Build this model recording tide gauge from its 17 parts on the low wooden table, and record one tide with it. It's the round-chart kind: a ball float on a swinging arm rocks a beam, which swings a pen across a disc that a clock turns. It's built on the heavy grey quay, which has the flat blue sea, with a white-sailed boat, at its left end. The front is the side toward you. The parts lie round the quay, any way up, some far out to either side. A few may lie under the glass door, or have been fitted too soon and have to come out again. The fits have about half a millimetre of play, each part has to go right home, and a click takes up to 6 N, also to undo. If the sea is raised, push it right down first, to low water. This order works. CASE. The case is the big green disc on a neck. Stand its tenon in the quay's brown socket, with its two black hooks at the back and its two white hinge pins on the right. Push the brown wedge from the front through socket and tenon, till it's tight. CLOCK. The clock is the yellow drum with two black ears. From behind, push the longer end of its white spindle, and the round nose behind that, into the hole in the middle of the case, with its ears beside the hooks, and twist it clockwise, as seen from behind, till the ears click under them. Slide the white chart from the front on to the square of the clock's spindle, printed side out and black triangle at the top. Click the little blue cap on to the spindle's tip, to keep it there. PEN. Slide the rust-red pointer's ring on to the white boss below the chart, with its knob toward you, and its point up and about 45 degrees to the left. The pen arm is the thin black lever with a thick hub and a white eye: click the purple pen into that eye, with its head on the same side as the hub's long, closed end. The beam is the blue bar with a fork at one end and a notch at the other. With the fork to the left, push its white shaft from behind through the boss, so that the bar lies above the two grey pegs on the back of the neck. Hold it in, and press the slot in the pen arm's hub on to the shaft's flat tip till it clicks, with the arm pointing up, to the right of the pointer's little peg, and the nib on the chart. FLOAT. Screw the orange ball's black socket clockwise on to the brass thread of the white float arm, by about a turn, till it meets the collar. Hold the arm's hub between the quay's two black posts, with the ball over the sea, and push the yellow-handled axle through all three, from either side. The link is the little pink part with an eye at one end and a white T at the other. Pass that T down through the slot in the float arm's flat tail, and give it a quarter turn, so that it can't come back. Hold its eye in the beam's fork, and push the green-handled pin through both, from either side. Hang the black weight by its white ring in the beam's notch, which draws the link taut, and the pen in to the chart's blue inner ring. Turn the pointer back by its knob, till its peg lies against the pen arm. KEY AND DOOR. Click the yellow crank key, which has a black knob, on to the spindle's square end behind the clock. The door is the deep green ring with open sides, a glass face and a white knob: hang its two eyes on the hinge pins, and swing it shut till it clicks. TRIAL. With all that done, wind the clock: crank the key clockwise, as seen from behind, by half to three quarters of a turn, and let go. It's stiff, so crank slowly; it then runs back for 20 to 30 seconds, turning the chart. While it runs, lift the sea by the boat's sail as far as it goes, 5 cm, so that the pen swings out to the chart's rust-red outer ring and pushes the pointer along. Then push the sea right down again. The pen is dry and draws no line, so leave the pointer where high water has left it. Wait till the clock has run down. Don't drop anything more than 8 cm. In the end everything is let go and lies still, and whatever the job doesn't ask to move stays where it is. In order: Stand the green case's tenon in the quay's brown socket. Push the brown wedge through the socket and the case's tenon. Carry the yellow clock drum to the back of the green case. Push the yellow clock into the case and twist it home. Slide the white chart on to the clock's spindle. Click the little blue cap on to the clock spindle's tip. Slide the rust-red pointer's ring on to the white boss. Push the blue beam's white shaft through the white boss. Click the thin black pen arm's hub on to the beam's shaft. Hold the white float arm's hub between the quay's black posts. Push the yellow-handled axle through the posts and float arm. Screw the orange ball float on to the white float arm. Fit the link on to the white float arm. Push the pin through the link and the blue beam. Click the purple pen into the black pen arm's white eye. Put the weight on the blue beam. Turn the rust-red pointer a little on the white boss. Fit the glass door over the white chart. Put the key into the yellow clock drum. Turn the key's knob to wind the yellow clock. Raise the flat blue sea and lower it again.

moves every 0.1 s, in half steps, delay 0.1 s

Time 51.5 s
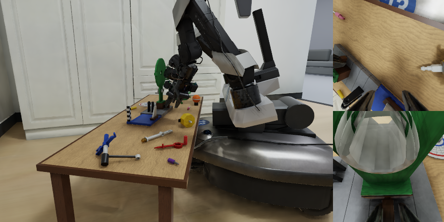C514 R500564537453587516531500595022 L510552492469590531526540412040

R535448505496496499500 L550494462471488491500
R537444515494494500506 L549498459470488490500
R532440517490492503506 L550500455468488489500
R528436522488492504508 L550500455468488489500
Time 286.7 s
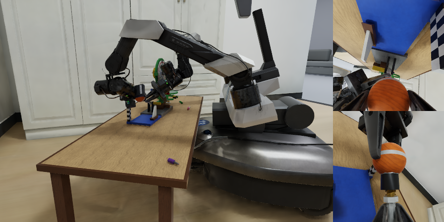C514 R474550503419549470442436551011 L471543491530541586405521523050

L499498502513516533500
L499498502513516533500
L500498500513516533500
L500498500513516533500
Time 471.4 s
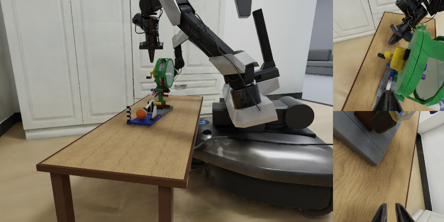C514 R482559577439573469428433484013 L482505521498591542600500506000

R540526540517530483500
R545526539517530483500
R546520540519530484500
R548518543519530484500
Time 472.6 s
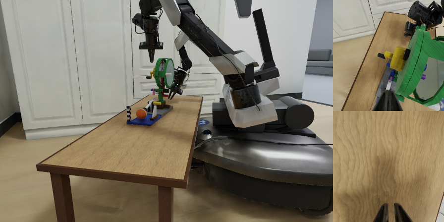C514 R506568602462586534411456511008 L482505521498591542600500506000

R526502506511506494500
R514502501508504497500
R514504497509502495500
R517504496511500494500
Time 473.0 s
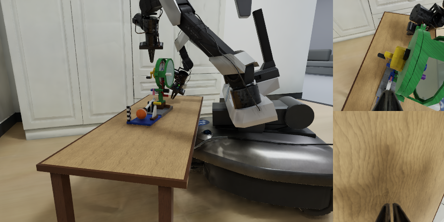C514 R510568604466584542410458511006 L482505521498591542600500506000

R517504494514498493500
R518504492514498493500
R517506490512498492500
R514506491507498494500
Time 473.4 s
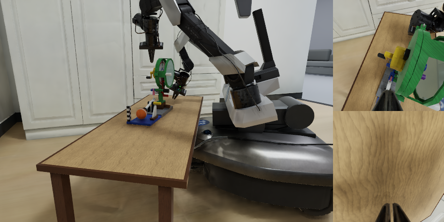C514 R513568604469581550408461508006 L482505521498591542600500506000

R507504494
hold
hold
hold
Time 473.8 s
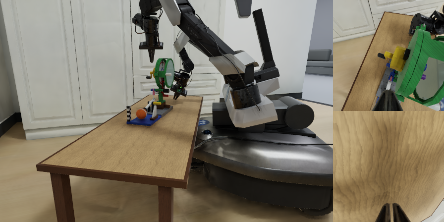C514 R514568603471581551408462506006 L482505521498591542600500506000

R514498493516496493500
R525496486532492489500
R527496474536486486500
R528498468534484485500
R526496467530480484500
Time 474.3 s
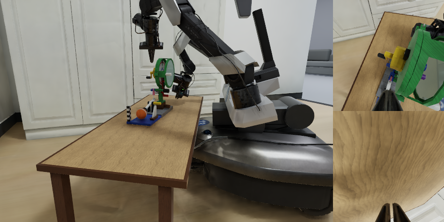C514 R518566603473569567406467496006 L482505521498591542600500506000

R524496467526478483500
R524502471518476477500
R526508474510474470500
R527510476504474467494
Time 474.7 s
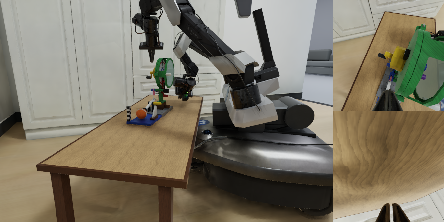C514 R523566598472561574404482478006 L482505521498591542600500506000

R528512479503476467494
R526512478500476468500
R524510477500474468500
R509506461494474478500
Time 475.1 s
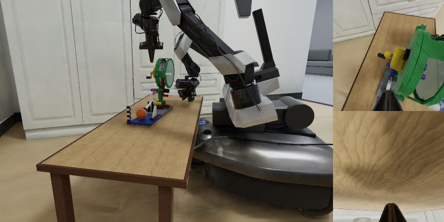C514 R528568594474566571408504462000 L482505521498591542600500506000

R493504443489474489500
R477502428483480504500
R467502422479486515500
R467500431481490516500
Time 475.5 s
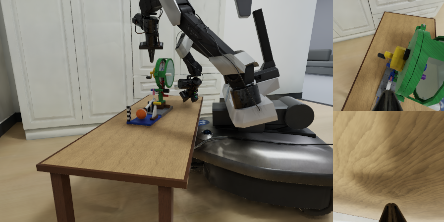C514 R527569585468572562415507448000 L482505521498591542600500506000

R470500430480490518500
R472502424479492520500
R479502440483494515500
R484502438482492512500
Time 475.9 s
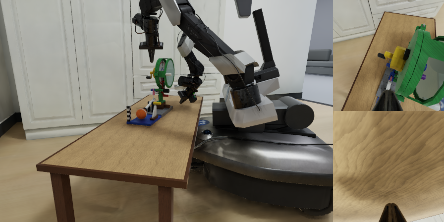C514 R522569572457575551418490444000 L482505521498591542600500506000

R481500428479494515500
R484498442484494513500
R486498438482494512500
R487498430477494514500
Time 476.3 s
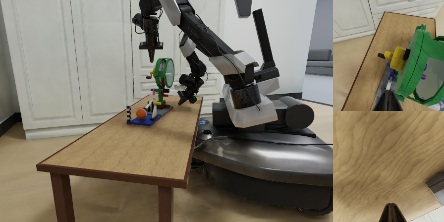C514 R519569561449576541421477444000 L482505521498591542600500506000

R489496442482496512500
R492496439480496512500
R490496427474498516500
R490496438477498514500
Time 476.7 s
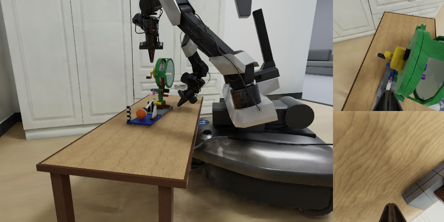C514 R517568551442576530424462447000 L482505521498591542600500506000

R496496436477498514500
R496494434474502516500
R497496443478500513500
R493496452479506515500
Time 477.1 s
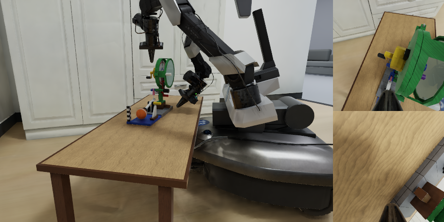C514 R515567539434573518428446455000 L482505521498591542600500506000

R490494460480514518500
R492498471487508512500
R490500481490514515500
R484500491489526522500
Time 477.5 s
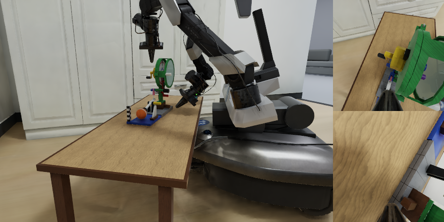C514 R513565533428568515432435468000 L482505521498591542600500506000

R486502492487528523500
R489506496487526521500
R492506499490524520500
R494506498491524518500
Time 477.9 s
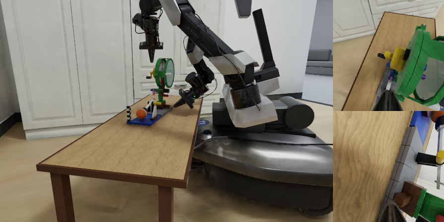C514 R510565533422558525438422487000 L482505521498591542600500506000

R496506499490520515500
R496504499490516513500
R493504501494512510500
R488504504498508506500
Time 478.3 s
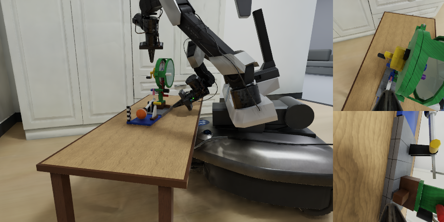C514 R509565533421551532446416500000 L482505521498591542600500506000

R485504505499506504500
R487502506499506504500
R493502506
R497500503
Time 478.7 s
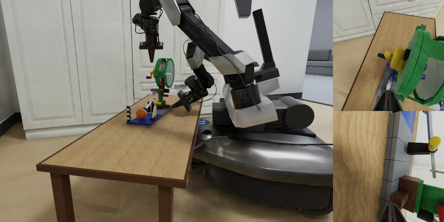C514 R507565534420550534448415503000 L482505521498591542600500506000

hold
R497498501
R497500501
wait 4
R491496501
R482492501500498500500
R480492503
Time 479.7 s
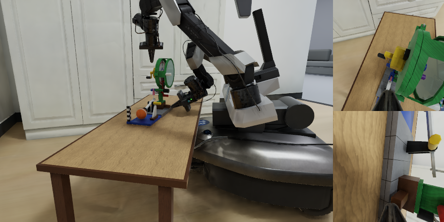C514 R506565534420549535448415503000 L482505521498590542600500506000

R481494503
R484492502
R482490501
R483492504
